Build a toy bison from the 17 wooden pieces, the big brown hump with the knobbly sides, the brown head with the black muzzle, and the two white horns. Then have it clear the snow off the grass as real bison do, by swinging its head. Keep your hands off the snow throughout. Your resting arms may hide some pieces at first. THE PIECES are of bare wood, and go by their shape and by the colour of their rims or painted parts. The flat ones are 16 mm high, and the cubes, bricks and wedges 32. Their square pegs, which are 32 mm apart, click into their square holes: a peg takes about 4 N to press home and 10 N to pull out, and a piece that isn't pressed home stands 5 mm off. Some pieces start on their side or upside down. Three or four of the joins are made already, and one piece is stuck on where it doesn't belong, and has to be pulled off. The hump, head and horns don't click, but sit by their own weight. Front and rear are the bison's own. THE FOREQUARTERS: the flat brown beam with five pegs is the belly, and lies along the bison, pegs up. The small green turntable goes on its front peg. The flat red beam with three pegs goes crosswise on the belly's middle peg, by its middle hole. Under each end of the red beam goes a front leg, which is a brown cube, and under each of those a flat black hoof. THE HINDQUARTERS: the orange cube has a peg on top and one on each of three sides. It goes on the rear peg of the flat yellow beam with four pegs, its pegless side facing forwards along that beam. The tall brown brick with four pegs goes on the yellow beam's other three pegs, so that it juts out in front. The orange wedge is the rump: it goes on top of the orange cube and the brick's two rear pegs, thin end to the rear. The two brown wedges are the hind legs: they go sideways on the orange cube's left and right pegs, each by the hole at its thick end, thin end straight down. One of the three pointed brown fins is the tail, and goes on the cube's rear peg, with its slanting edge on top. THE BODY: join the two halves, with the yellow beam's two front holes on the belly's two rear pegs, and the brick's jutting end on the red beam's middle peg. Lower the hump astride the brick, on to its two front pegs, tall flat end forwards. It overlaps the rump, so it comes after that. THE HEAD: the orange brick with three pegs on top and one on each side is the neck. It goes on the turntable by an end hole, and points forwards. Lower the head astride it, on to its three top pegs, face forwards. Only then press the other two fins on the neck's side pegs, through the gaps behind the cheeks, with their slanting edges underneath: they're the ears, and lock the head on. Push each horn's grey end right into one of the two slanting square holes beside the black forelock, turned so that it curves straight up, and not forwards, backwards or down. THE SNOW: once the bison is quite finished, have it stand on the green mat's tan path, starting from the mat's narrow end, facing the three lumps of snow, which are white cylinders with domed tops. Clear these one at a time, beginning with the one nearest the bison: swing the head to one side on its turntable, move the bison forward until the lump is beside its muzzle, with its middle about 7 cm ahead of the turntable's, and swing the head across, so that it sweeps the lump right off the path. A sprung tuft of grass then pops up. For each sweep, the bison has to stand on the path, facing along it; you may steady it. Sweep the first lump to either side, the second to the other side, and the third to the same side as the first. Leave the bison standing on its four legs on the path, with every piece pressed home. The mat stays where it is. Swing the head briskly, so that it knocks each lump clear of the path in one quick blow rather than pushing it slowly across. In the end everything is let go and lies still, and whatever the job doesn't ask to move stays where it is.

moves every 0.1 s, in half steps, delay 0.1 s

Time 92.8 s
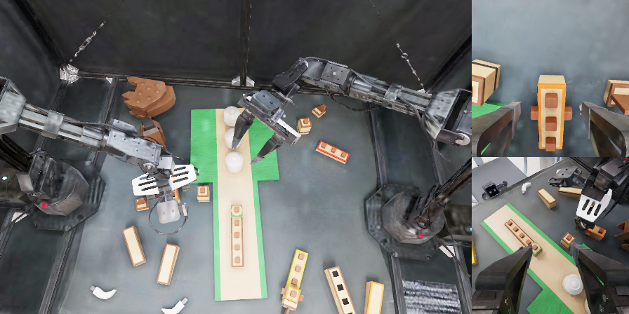C564 R507659330444558440427500568048 L464708321500600504595498531061

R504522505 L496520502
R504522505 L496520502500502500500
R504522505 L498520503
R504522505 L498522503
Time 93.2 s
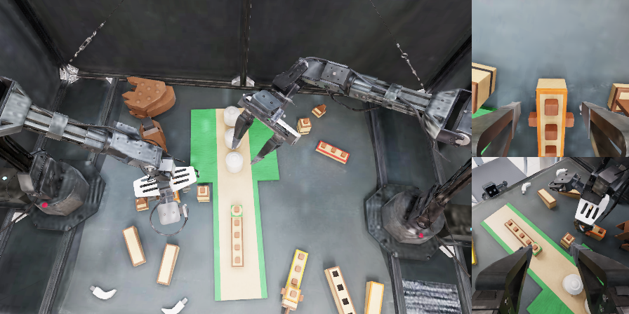C564 R507659330444558440427500568048 L464711321501600504595498531061

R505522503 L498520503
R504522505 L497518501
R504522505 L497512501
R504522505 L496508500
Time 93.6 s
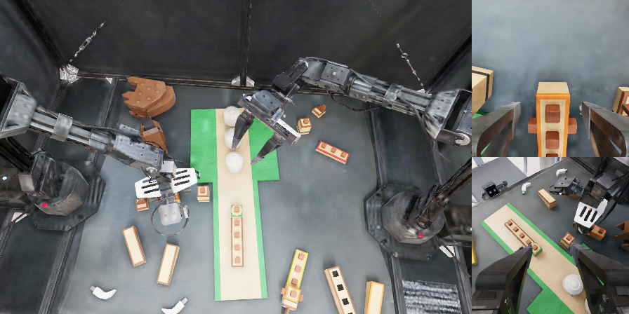C564 R507659330444558440427500568048 L464714322501600504595498531061

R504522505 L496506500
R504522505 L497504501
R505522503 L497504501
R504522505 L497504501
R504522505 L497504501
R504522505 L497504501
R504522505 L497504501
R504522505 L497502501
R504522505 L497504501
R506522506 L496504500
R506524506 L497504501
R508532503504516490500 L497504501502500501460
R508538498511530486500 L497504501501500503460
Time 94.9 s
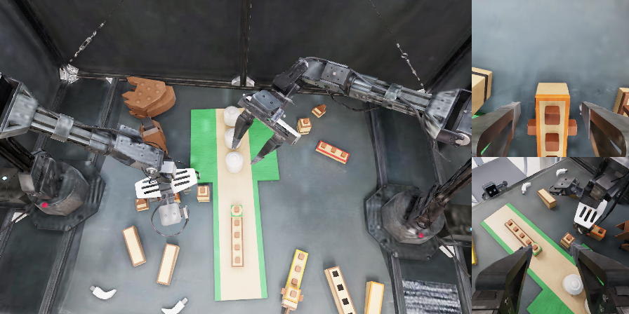C564 R507659330444558441428500569048 L464714322501600504595498530054

R510544495517538485500 L497504501499500502460
R510550487518538486500 L498502499499500502470
R513556487516540489500 L498502499499500502470
R516560486518540490500 L498502499500500500470
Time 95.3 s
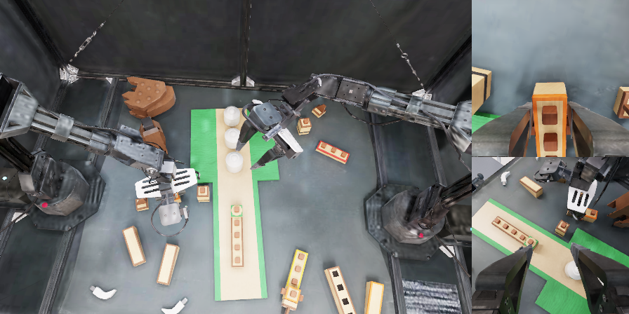C564 R508662329437566458443497582048 L464715322501600504595498530031

R517564487519540496500 L498472499
R518566486520538498500 L498442499
R515556491513526499500 L504444498
R513554491512520500500 L524436499499504497490
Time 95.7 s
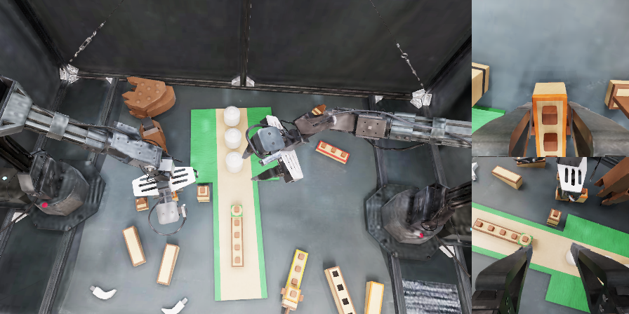C564 R511669326429569485467487594048 L463711322499600505595500530031

R516558493511520502500 L538430496499508497490
R516560489512522503500 L547418496499508494490
R514552490509514501500 L535438496499506494490
R514554490510512504500 L547444496499506494490
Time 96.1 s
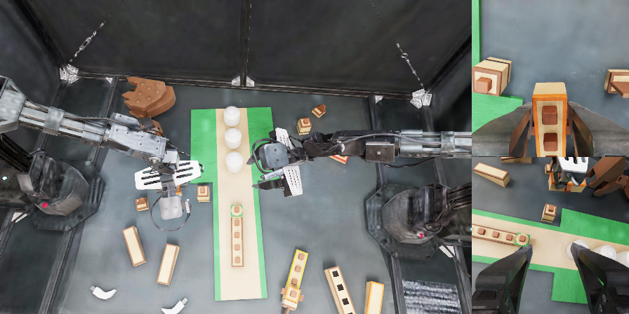C564 R513673325426567497480482596048 L466702322498600505596501527031

R518562490510514506500 L560444495499506497490
R517560487509514508500 L564446495499506497490
R519566481509512513500 L567454495499508497490
R522574480508514517500 L573456493499508497490
